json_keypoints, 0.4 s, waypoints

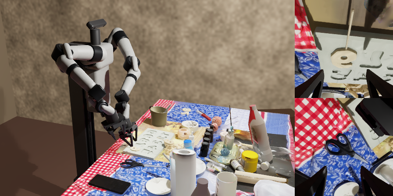R 321 -449 155, 20 24 -95, 63 71 31, 48. L 339 -315 54, 37 1 -93, -3 100 0, 60. Camera 883 -1672 832, -30 89 -34, 95 32 0
{"right": {"points": [297.5, -477.1, 269.4, 300.0, -472.9, 144.7, 342.9, -424.4, 165.8]}, "left": {"points": [295.2, -316.0, 165.7, 338.4, -274.7, 54.2, 340.5, -354.4, 54.0]}}

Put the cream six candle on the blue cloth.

{"right": {"points": [297.7, -477.4, 269.2, 299.6, -473.9, 144.2, 343.8, -423.9, 166.0]}, "left": {"points": [297.4, -317.4, 136.3, 340.7, -276.3, 24.6, 342.0, -357.6, 24.8]}}
